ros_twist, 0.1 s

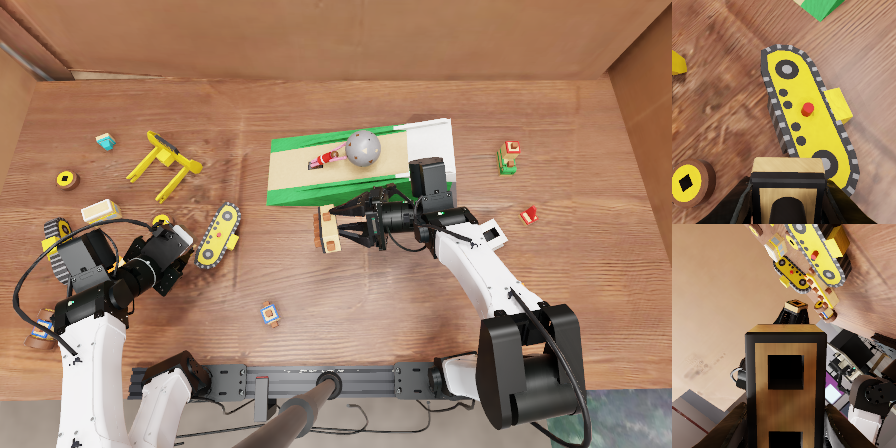R 287 -35 189, 2 97 -24, -69 -16 -71, 31. L 254 269 128, 61 -30 -73, -64 -73 -24, 31. Camera 53 -33 850, 33 0 -95, -1 -100 0

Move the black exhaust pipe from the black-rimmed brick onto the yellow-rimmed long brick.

right_twist: {linear: {x: 0.000, y: 0.000, z: 0.000}, angular: {x: 0.00, y: 0.00, z: 0.00}}
right_gripper: {position: 0.000}
left_twist: {linear: {x: 0.013, y: 0.108, z: -0.034}, angular: {x: 0.11, y: 0.56, z: 0.31}}
left_gripper: {position: 0.000}
